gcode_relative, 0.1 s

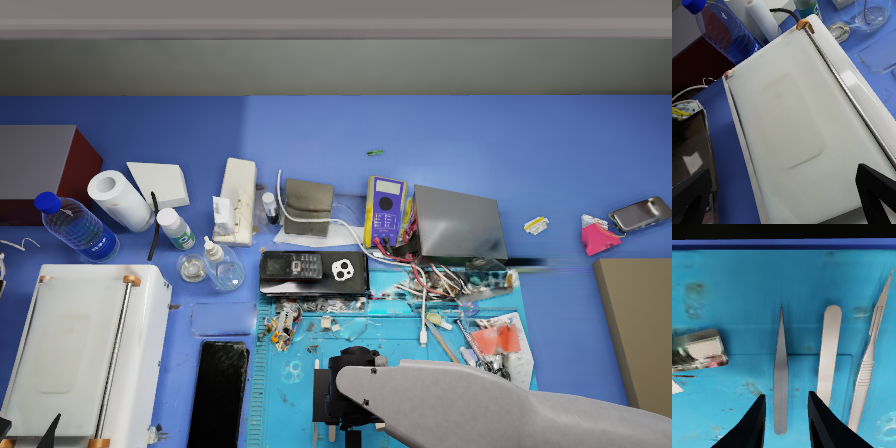R 404 0 28, -1 0 -100, 0 100 0, 26. L 379 391 187, 77 1 -64, -33 -84 -42, 89. Camera 357 22 743, 42 0 -91, 1 -100 0

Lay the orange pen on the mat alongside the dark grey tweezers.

T1 G91 G1 X4.3 Y-8.7 Z11.2 A-0.1 B-0.5 C1.8 S26.3
